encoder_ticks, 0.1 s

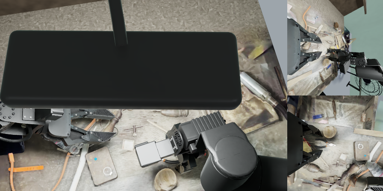R joints -36 -33 82 -120 39 63 77, 283 -37 16, -3 11 -99, 94 33 1, 60. L joints -34 73 -70 -110 36 -2 -36, 328 125 122, 8 -83 -55, -100 -9 0, 39. Camera 135 42 894, 33 0 -94, 1 -100 0
1634,1672,2978,688,2488,2769,2920,60,1658,2874,1250,791,2455,2026,1635,39

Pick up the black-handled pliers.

1642,1673,2976,695,2484,2763,2911,59,1658,2874,1250,791,2455,2026,1635,40
